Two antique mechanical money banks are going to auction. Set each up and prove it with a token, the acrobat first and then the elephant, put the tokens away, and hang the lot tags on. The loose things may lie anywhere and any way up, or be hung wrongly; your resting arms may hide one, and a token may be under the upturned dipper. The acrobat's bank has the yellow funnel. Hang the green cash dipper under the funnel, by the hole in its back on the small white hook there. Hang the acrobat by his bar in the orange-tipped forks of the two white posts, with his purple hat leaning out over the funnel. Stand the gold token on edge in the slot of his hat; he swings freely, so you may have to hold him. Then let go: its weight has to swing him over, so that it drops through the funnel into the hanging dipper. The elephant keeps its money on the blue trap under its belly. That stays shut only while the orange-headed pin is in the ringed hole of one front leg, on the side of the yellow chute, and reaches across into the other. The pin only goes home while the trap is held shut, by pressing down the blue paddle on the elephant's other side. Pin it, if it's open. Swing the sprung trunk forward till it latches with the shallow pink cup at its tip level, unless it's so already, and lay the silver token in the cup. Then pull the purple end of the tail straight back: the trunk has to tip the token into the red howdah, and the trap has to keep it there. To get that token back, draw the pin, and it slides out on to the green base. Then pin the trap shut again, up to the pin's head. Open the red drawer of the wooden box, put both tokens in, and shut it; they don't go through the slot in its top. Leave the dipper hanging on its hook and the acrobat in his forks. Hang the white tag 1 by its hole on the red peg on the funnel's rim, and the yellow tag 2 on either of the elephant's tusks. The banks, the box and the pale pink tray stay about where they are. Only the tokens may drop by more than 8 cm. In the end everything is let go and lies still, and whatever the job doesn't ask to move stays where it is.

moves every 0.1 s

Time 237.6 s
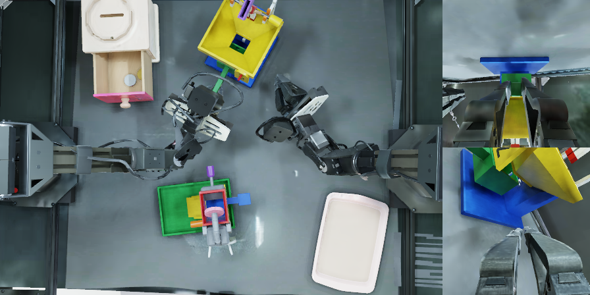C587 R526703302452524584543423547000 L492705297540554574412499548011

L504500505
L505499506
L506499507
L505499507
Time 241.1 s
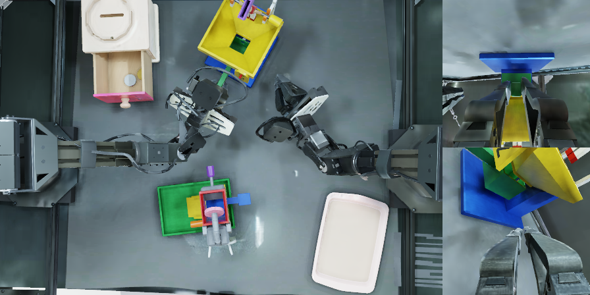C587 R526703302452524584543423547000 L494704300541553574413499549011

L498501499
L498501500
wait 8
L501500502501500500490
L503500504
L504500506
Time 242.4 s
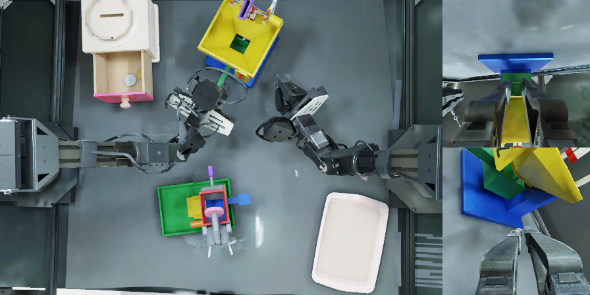C587 R526703302452524584543423547000 L494705300541553574413498549011

L505500507
L507498509
L506497511
L505497507
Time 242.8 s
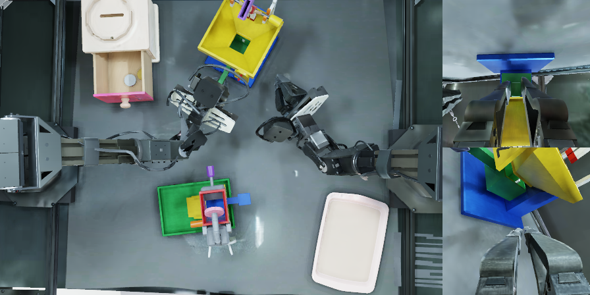C587 R526703302452524584543423547000 L495705302541553574413498549011

L505498505
L504498504
L504498504
L503497504
L503498504
L503498504
L503498504
L503498504
L503498504
L502498504
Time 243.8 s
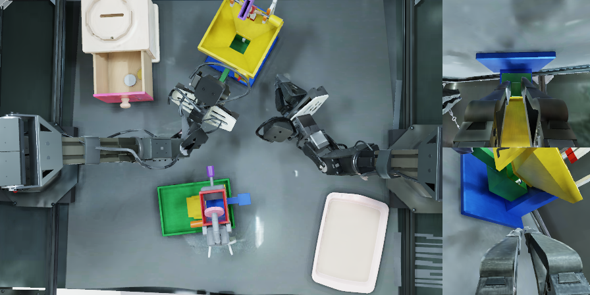C587 R526703302452524584543423547000 L495705303541553574413498549011

L502498502
hold
hold
hold
L501503500
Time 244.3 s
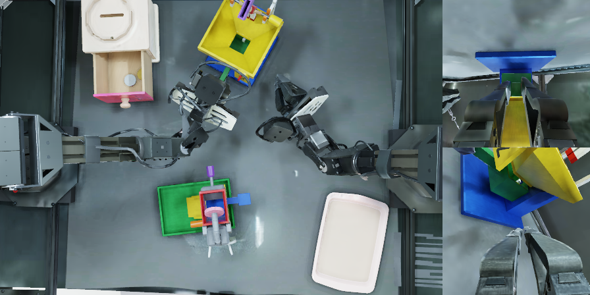C587 R526703302452524584543423547000 L496705303541553574413498549011

L501506499
L501508500
L500507500
L500505500
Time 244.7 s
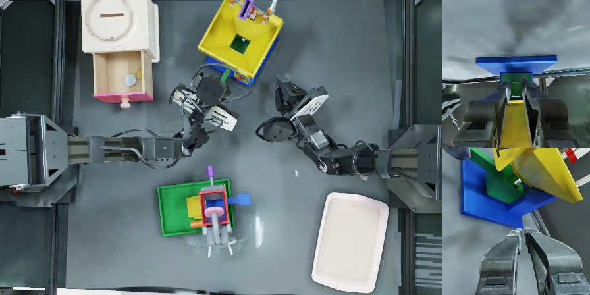C587 R526703302452524584543423547000 L496707303541553574413498549011

hold
L500502500
hold
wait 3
L500501500500500500518
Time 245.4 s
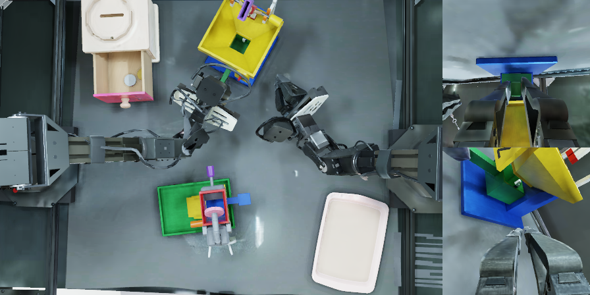C587 R526703302452524584543423547000 L496707303541553574413498549013

L499501501500500500518
L500500501500500500515
hold
hold
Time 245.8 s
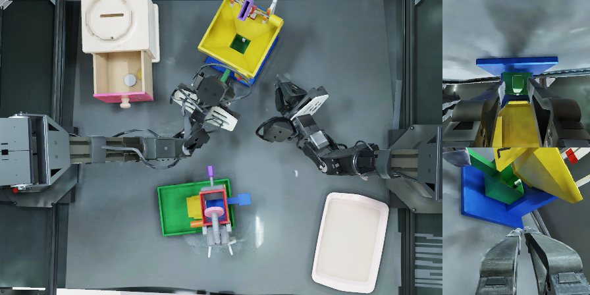C587 R526703302452524584543423547000 L496707303541553574413498549028

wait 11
R510495490499499500500 L496491489
R519490479500497501500 L492482479
R520487476500497502500 L491479474
R520484473500496503500 L500475474501501500529
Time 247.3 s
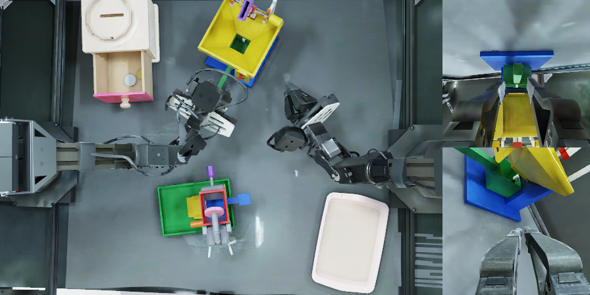C587 R532700296450525583542423548000 L494702298540553575412499548034

R523482472500497504500 L506472478502501500529
R524481469500497504500 L512466480502500499518
R517487477500498503500 L512473485
R515485478500497503500 L516473488
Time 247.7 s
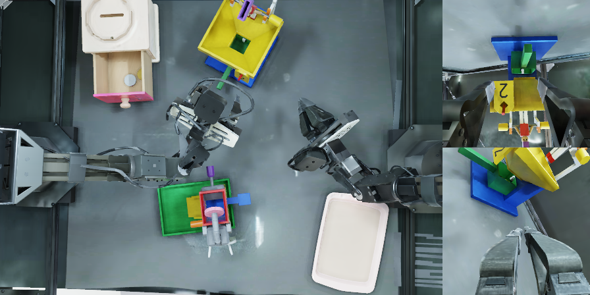C587 R538695287446523581543425549000 L497694293540552576412497548057

R517483475501497503500 L520471490502500499500
R518479469501495503500 L525465490502499498500
R513485476501496502500 L519474490
R506484477500496502500 L509489492
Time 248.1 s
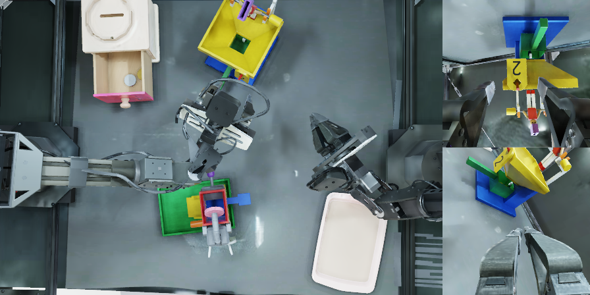C587 R542689278442520579544426551000 L502685292539550577411498546057

R502481474500496502500 L502500495
R499476467500494503500 L499504496
R498483475499495502500 L499504496
R489483479499496503500 L498506496
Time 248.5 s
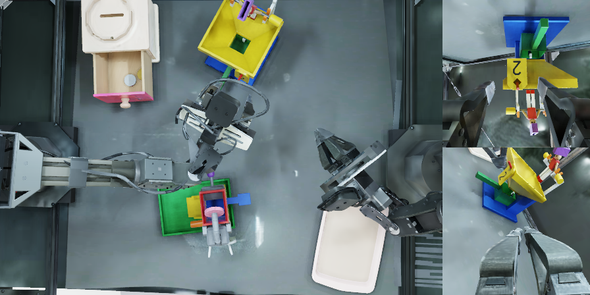C587 R543682269437519575542427553000 L502685292539550577411499546057

R481481480499497503500 L497507496
R477478478499496503500 L497508496
R480481480499496503500 L498507496
R482485484499496503500 L499505496
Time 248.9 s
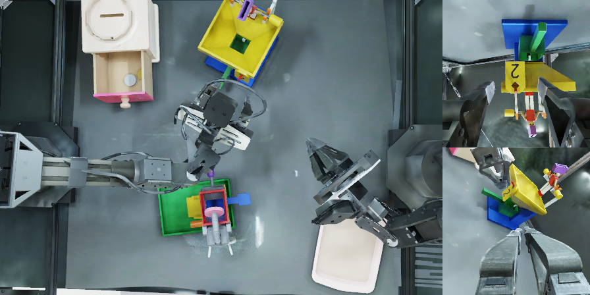C587 R538677264434518573542428555000 L501686292539550577411499546057

R483487488500497502500 L499504496
R483488489500497502500 L499504496
R485490491500498502500 L500503496
R487492493 L500503496
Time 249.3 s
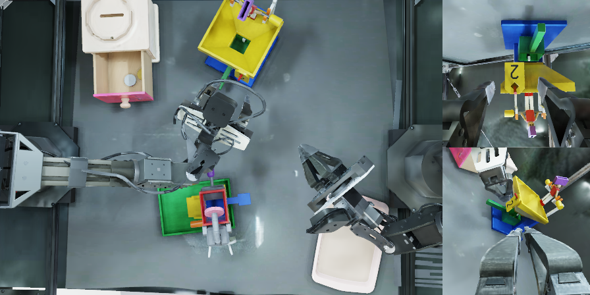C587 R533673260432516571542429556000 L501687292539550577411499546057

R488494494500498501500 L500503496
R489494495 L500503496
R489494496 L500503496
R490494496500499501500 L501502495
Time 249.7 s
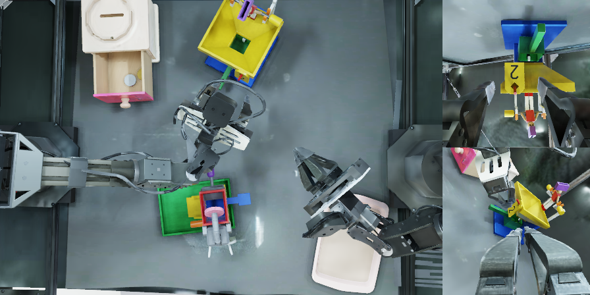C587 R530671259430516570541429557000 L501687292539550577411499546057

R492495497 L500503496
R494497498 L501502495
R495498499 L500502496
R496498499 L500502496
R496498499 L500502496
R496498499 L501502497
R496499499 L501502496
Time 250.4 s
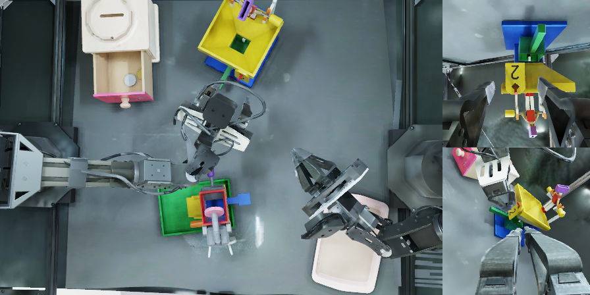C587 R529671258430516570541429557000 L501687291539550577411498546057

R496499499 L500502498
R496499498 L500502498
R496498499 L500502498
R496499499 L500502498
R497499499 L500502498
R496499499 L500502498
R496498499 L500502498
R497499499
R496498499
R496498499
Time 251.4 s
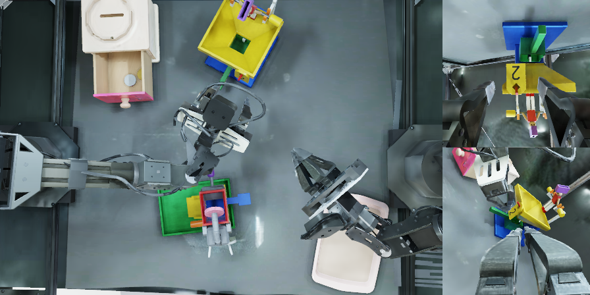C587 R529671258430516570541429557000 L501687291540550577412498547057

R496498499
R497498499
R496498499
R496499499
R497498499
R497498499 L504505509500502500500
R497499499 L508509516499503499500
R497499499 L507510519498502499500
R496498499 L504508521
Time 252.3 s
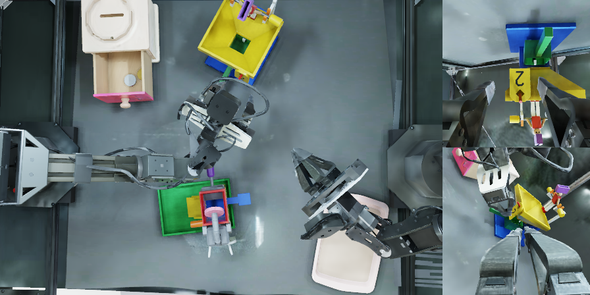C587 R529671258430516570541429557000 L503690294543551575413499550057

R496499499 L504508518
R497498499 L505505515
R497498499 L506503513
R497498499 L506499511
